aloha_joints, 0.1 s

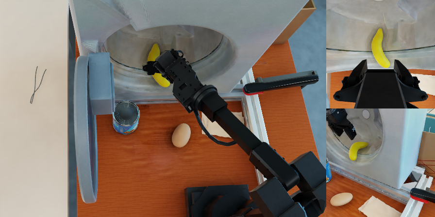R joints 29 1 20 -20 45 39, 330 140 181, 48 0 -88, 1 -100 0, 52. Camera 3 250 817, 34 -15 -93, -6 -99 14
[0.508, 0.018, 0.343, -0.346, 0.781, 0.683, 0.93]

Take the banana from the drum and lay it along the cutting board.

[0.504, 0.022, 0.349, -0.340, 0.776, 0.675, 0.91]
